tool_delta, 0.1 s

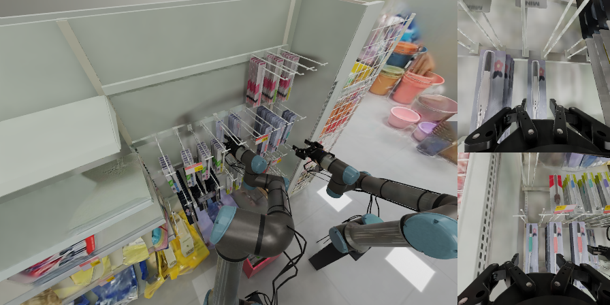R 395 727 724, -49 18 85, -86 0 -50, 87. L -43 723 758, -62 17 77, -78 0 -63, 58. Camera 1690, 0 74 67, 100 0 0

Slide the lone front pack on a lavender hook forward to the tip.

R500500500500500500501 L501499506500500500501
